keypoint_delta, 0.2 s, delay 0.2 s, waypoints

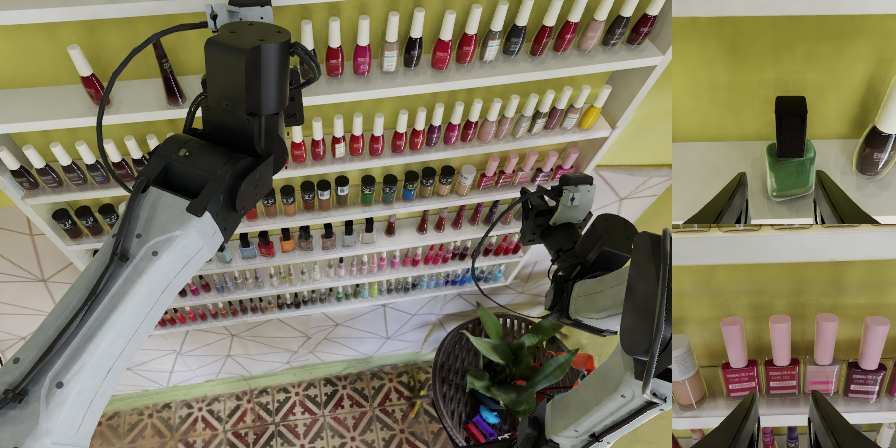R 350 596 484, -15 11 98, 99 0 15, 26. L -100 327 457, -15 24 96, 99 0 15, 33. Camera 677, 0 82 57, 100 0 0

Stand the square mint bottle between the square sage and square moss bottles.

R500500499505499502496499500 L499502530508497500499497501
